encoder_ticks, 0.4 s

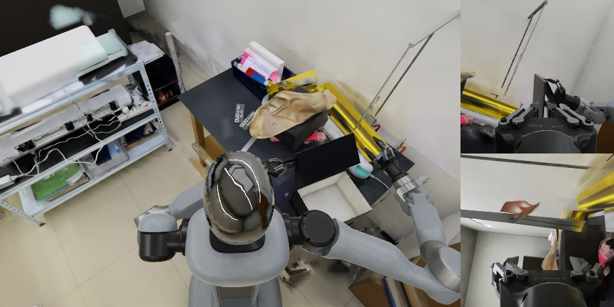R joints -152 22 88 83 145 -38 -45, 409 -596 277, 94 34 0, 3 -9 -100, 90. L joints 46 -68 27 -117 -57 18 1, 327 -263 290, 25 -97 6, -89 -21 40, 14. Camera -198 20 1214, 53 -2 -85, -4 -100 -1
316,2298,3046,2995,3698,1612,1539,90,2570,1276,2352,713,1398,2250,2054,14

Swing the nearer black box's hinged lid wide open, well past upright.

316,2298,3046,2995,3698,1612,1539,90,2578,1250,2287,784,1227,2336,2012,15
